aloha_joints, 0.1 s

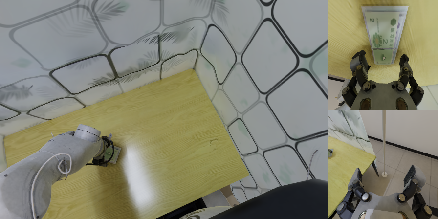R joints -54 9 35 -73 -12 -48 -19, 454 -558 305, 84 46 -28, 47 -88 -1, 120. L joints 160 80 -108 -80 -129 27 -6, 423 214 22, 0 0 -100, 78 -63 0, 90. Camera 217 21 912, 31 -13 -94, -38 -92 0
[2.795, 1.389, -1.889, -1.388, -2.246, 0.476, -0.105, 0.75, -0.948, 0.156, 0.618, -1.280, -0.216, -0.837, -0.329, 1.00]

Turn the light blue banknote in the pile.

[2.801, 1.390, -1.888, -1.383, -2.244, 0.475, -0.105, 0.75, -0.948, 0.156, 0.618, -1.280, -0.216, -0.837, -0.329, 1.00]
